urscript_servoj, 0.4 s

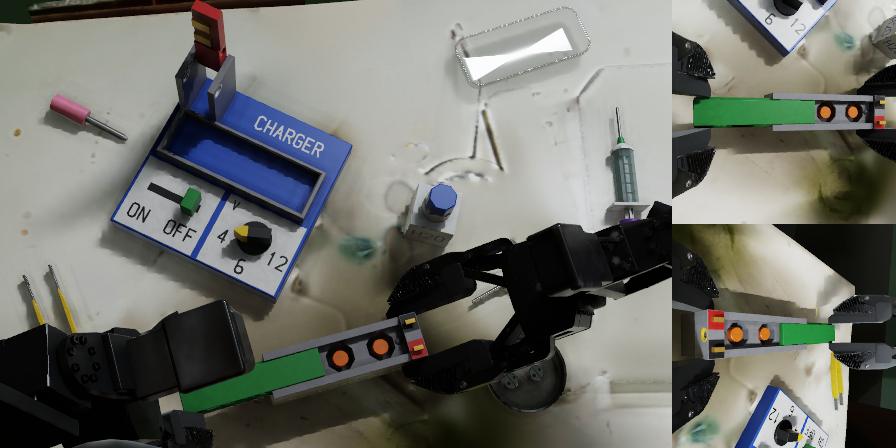R joints -59 -58 106 -85 -34 -26 44, 296 -127 28, -21 79 -57, 97 26 0, 40. L joints -9 35 -57 -141 -48 86 -73, 244 62 57, 10 -36 -93, -96 -27 0, 29. Camera 139 7 857, 31 -8 -95, -2 -100 8
servoj([-1.0350, -1.0058, 1.8431, -1.4787, -0.5849, -0.4546, 0.7691]) # right
rq_move(131) # right
servoj([-0.1520, 0.6086, -1.0033, -2.4581, -0.8440, 1.5011, -1.2715]) # left
rq_move(165) # left

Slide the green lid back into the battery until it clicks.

rq_move(169) # right
servoj([-0.1459, 0.5461, -1.0123, -2.4030, -0.9896, 1.4803, -1.3845]) # left
rq_move(204) # left
